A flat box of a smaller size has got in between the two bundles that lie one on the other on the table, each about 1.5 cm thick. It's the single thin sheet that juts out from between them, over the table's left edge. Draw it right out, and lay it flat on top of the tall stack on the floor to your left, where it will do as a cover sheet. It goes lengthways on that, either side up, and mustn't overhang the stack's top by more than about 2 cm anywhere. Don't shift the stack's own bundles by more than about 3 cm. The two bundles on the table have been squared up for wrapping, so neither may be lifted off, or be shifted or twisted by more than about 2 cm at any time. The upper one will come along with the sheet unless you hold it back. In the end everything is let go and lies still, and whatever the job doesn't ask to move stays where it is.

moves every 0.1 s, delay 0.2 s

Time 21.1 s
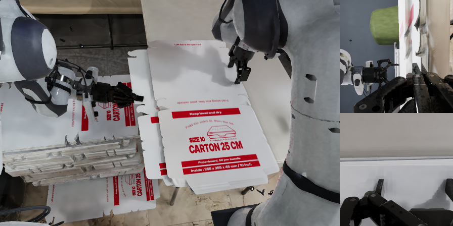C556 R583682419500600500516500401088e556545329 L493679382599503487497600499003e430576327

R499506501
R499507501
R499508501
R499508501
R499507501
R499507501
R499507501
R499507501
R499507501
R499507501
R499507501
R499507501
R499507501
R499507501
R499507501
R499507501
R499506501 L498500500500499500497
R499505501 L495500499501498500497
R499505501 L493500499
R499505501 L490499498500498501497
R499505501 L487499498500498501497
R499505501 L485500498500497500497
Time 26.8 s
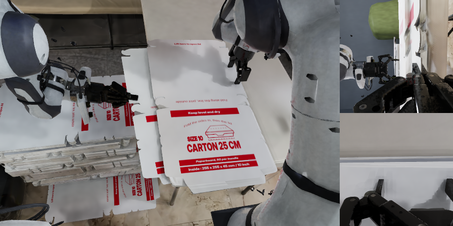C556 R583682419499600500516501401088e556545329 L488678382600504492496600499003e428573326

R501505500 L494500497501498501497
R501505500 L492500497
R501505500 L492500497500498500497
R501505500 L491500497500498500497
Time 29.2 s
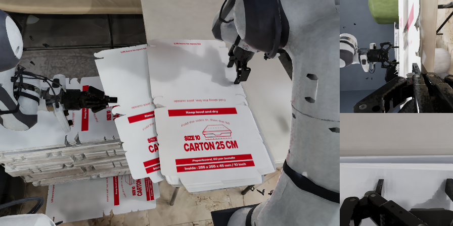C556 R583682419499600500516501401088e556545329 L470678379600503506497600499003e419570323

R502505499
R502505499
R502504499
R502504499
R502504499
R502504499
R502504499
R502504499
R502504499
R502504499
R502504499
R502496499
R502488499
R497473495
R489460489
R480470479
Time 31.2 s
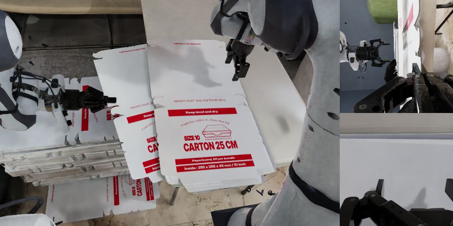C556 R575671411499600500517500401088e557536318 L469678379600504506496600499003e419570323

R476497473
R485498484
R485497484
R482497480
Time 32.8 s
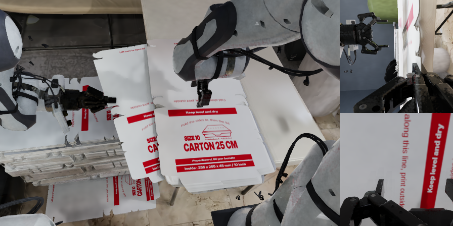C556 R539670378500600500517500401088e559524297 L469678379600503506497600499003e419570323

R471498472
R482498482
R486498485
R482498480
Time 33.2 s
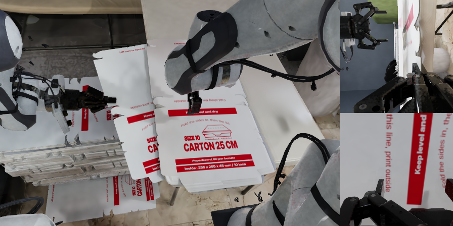C556 R531670371500600500517500401088e560523294 L469678379600503506497600499003e419570323

R471498471
R482499482
R486499485
R482498480
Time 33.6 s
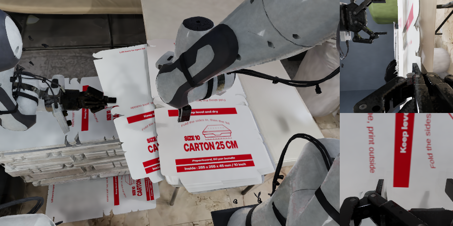C556 R522670363500600500517500401088e561522291 L469678379600503506497600499003e419570323

R472498471
R482499482
R486499486
R482499481
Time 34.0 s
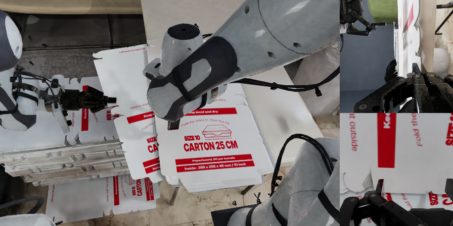C556 R514670355500600500517500401088e561521289 L469678379600503506497600499003e419570323

R472499471
R482499481499500499500
R488503488
R489507489
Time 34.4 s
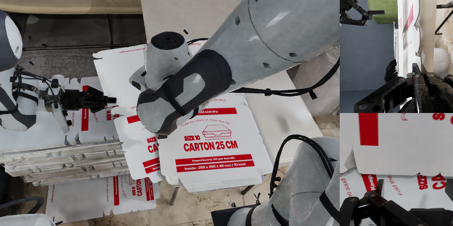C556 R506670347500600500517500401088e560521287 L469678379600503506497600499003e419570323

R483510484
R490506490
R498507498
R501509500
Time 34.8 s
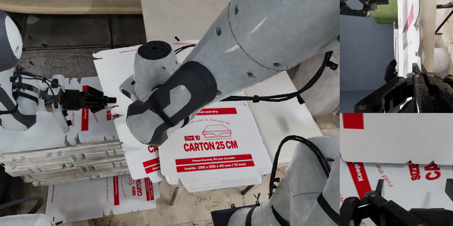C556 R501673342501600500517500401088e556522287 L469678379600503506497600499003e419570323

R499513499
R498508498
R499504499
R500504500
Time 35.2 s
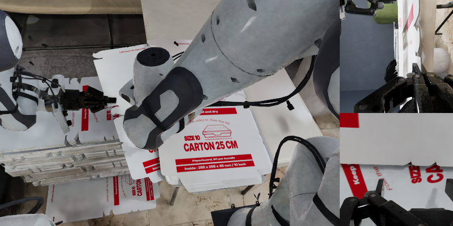C556 R500677342501600500516500401088e551524288 L469678379600503506497600499003e419570323

R500507500
R500508500
R499507499
R499503499
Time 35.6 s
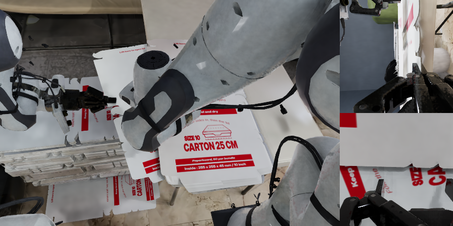C556 R501679342501600500516500401088e549525289 L469678379600503506497600499003e419570323

Re502500504
hold
R501499501
R500498499
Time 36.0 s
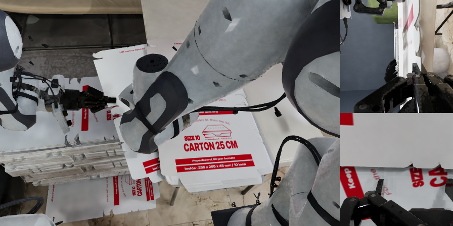C556 R500681342501600500516499401088e547525289 L469678379600503506497600499003e419570323

R499498498
hold
hold
hold
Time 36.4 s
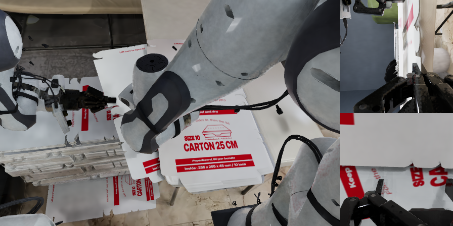C556 R500681342501600500516500401088e548525290 L469678379600503506497600499003e419570323

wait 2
R501502500
R501504500
R502505501
R502506502
R503505502
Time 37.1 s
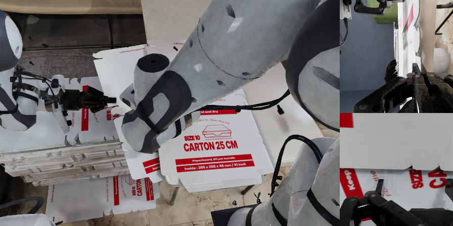C556 R501681342501600499516499401088e548525290 L469678379600503506497600499003e419570323

R504503501
R503502500
R503501501
R503500501
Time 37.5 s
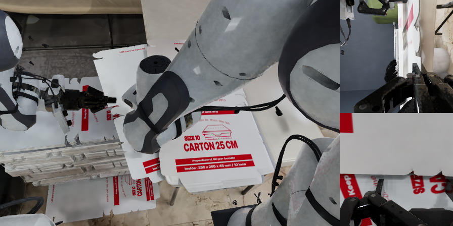C556 R502682342501600499516499401088e547526291 L469678379600503506497600499003e419570323

R504500501
R504500501
R504500501
R504500501
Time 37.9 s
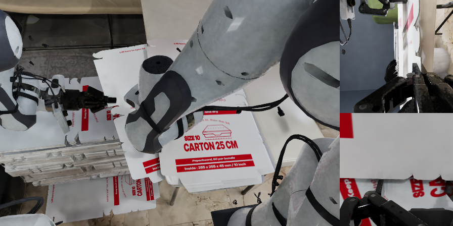C556 R504682342501600499516499401088e548526291 L469678379600503506497600499003e419570323

R504500501
R504500501
R504501501
R506501502
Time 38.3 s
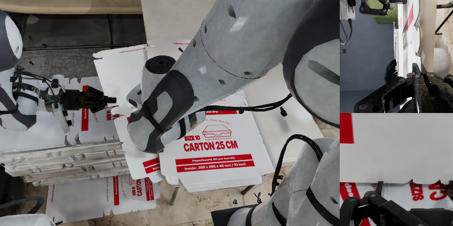C556 R505682342501600499516499401088e548525291 L469678379600503506497600499003e419570323

R507501502
R507501502
R507501502 L498500500
R506501502 L498500500
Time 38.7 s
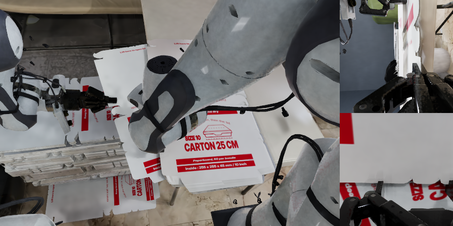C556 R506682342500600499516499401088e549525291 L470678379600503506497600499003e419570323

R506502502 L498500500
R505502502 L498500500
R505502502 L498500500
R505502502 L498500500
R505502502 L498500500
R505502502 L498500500
R505502502 L498500500
R505502502 L498500500
R505502502
R505502502
R504501502
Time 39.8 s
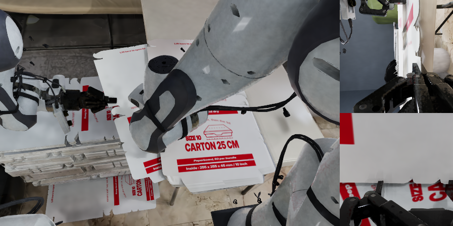C556 R506682342500600499516499401088e549525291 L470678379600503506497600499003e419570323

R504501501
R504501501
R504501501
R504501501
R504501501
R504501501
R504501501
R504501501
R504501501
R505502501
R507502500
R508502500
R509502500
R508501500
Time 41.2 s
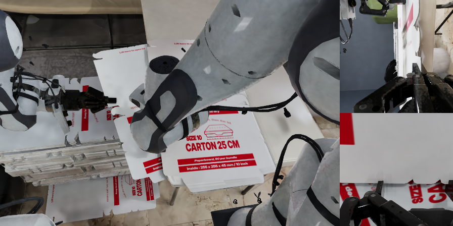C556 R507682342500600500516500401088e549525291 L469678379600504506496600499003e419570323

R508501499
R508501499
R508502499
R506501500 L499499499500499500497
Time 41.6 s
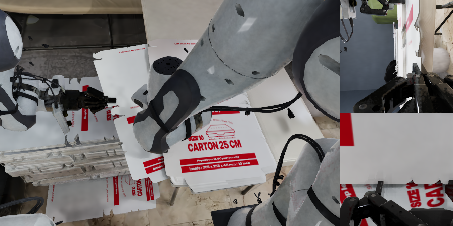C556 R509682342500600500516500401088e550525291 L469678379600504506497600499003e419570323

R505502500 L497499498
R504502500 L494499497500498500497
R503502501 L493500497500498500497
R503502501 L493500496500497500497
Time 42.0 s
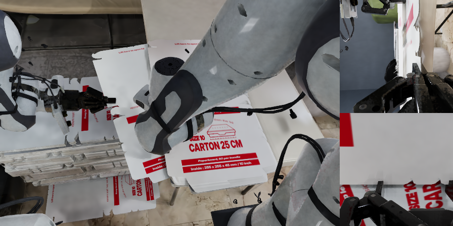C556 R509682342500600500516500401088e550525291 L469678378600503507497600499003e418570322

R503502501 L493500496
R502501501 L492500495500498501497
R502501501 L492500495500498501497
R502501500 L491500495500497500497
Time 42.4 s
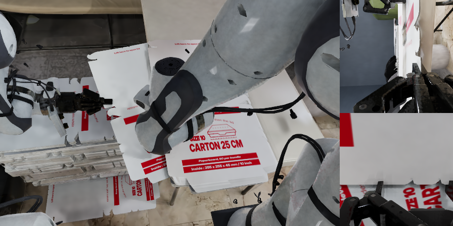C556 R510683342500600500517500401088e550525291 L466678377599503510497600499003e417569321

R501501500 L491501495
R501502500 L491501495500498500497
L492501495500498500497
L492500494501498500497
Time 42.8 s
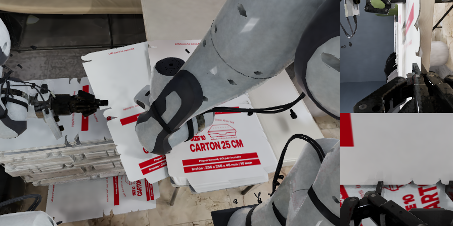C556 R510683342500600500517500401088e550525291 L462678375599503513497600499003e415568320

L491500494501498500497
L495500496
L496500497500499501497
L496501497
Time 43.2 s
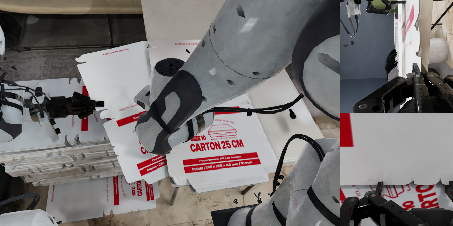C556 R510683342501600500516500401088e550525291 L459678374599503515497600499003e414567320

L494501496500498501497
L493502496
L494501495
L495501496500499500497
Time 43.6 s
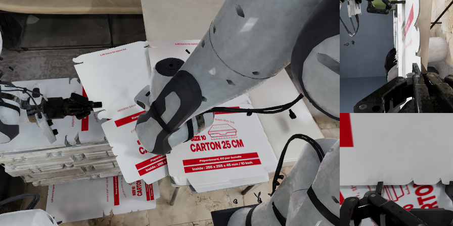C556 R510683342501600500516499401088e550525291 L457678373598503517497600499003e413566319

L497501497
L499501498
hold
hold
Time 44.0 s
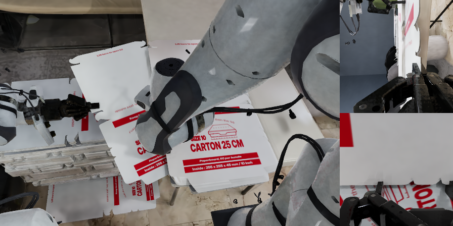C556 R510683342501600500516499401088e550525291 L455678372598503518497600499003e412566319

hold
L498501498
L496501497500499501497
L493501495
L491500495500498500497
R500500500 L490500495500497500497
L490500494
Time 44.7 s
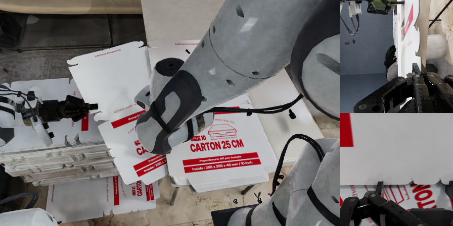C556 R510683342501600500516499401088e550525291 L454678371598504519497600499003e412566318

L490500494500498500497
L490499495500498500497
R501501500 L489500495
L489500495500498500497
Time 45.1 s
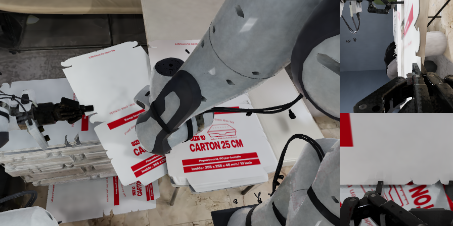C556 R510683342500600500517500401088e550525291 L450678369597503522497600499003e410565317

L489500495500498500497
L489500494500497500497
L489499494
L489499495500498500497
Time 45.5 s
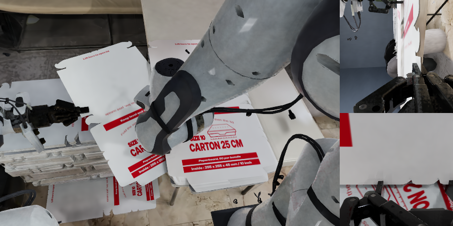C556 R510683342500600500517500401088e550525291 L447678367597503525497600499003e408565316

R501501501 L489499496
L488500495500498500497
L489500494
R501501500 L489500494500498500497
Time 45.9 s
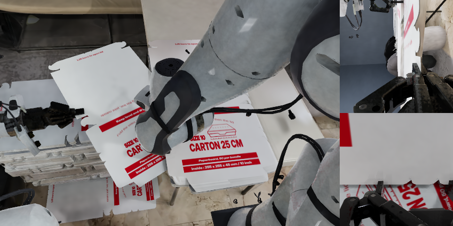C556 R510683342500600500516500401088e550525291 L443678365596503527497600499003e406565315

L489500495500498501497
L489500495500498501497
R500501500 L489500495500498500497
L489501495500498500497
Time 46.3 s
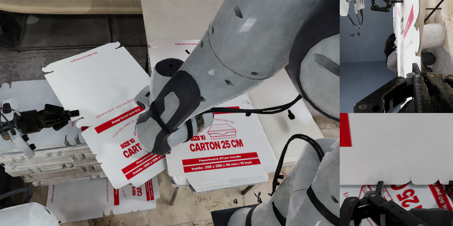C556 R510683342501600500516499401088e550525291 L439678364595503530497600499003e404564314

L488501494
L488501494500498500497
L490501494
L489501494501498500497
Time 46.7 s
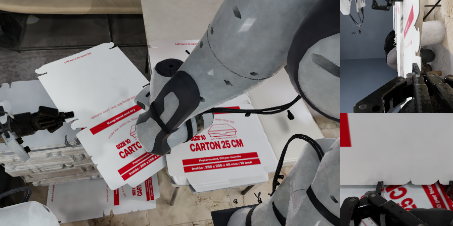C556 R510684342501600500516499401088e549525291 L435678362595503532497600499004e403564313

L489501495
L488501495500498500497
L488501495
R500501500 L489501494500498500497
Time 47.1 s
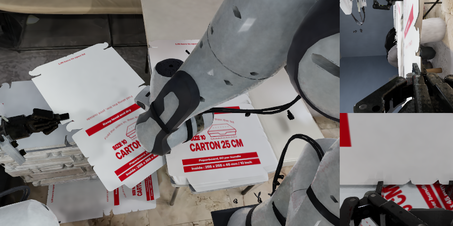C556 R510684342501600500516500401088e549525291 L432678360594503534497600500004e401564312

L493502496
L493502497
L492502497500499501497
L491501496
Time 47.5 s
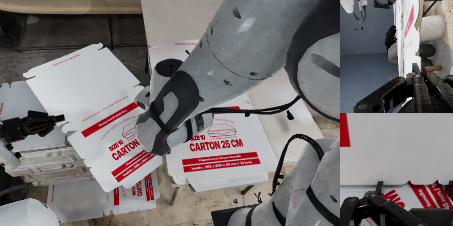C556 R510684342501600500516499401088e549525291 L429678358593503536497600500003e399564311

L491501496
L492501496500499500497
L491501496
L493501497
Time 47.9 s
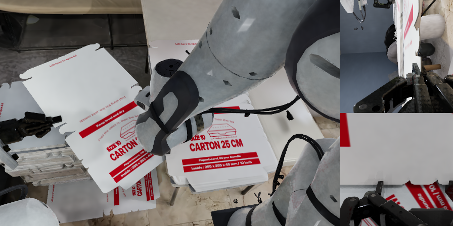C556 R510684342501600500516499401088e549525291 L427678357593503537497600500003e398564310

L496501499
L498502500
L498502500
L498502500
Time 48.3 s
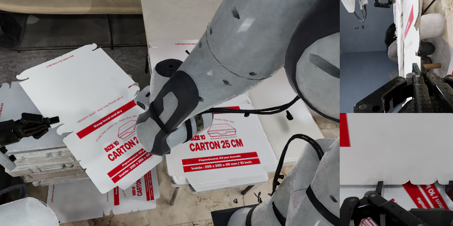C556 R510684342501600500516499401088e549525292 L425678356593503538497600500003e397564310

L498502500
L498502500
L498502500
L498502500
L498502500
L498502500
L498502500
L498502500
L496502498
L494502497499499500497
L491502495
L489501494500498500497
L489501494
L489502494500498501497
L500500500500500500497
